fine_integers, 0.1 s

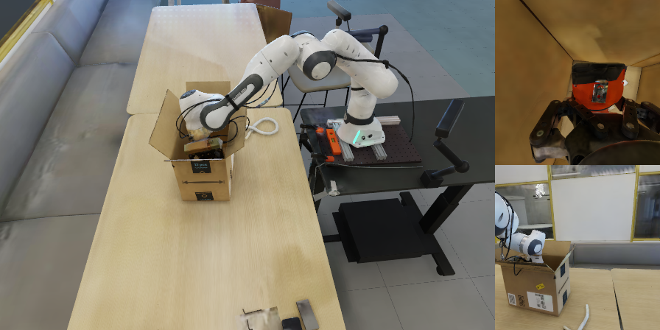R 681 220 105, -18 30 -94, 98 6 -17, 72. Camera 578 1097 1104, -4 -67 -74, -100 6 0
68064,22023,10488,-19480,-20092,-1312,7232

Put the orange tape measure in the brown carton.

69335,22867,6419,-20092,-19615,-1165,3220
